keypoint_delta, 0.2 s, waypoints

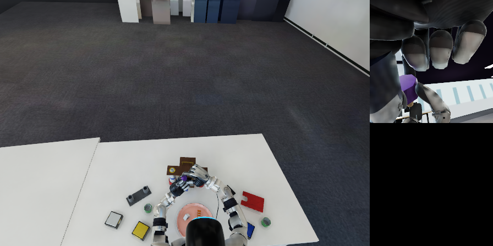R 21 877 455, -82 56 4, 50 76 -42, 24, tips -11 -80 124, -13 -116 124, -1 -82 78, 13 -84 73, 29 -89 66. L 19 880 454, 18 -98 10, 54 19 82, 23, tips 21 73 133, 19 108 131, 20 80 82, 32 83 74, 44 86 63. Camera 1125, 2 73 68, 100 -3 0

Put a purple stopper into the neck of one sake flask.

R500500500513518490489482510 L500500499489497483514505521t500500500i500500500
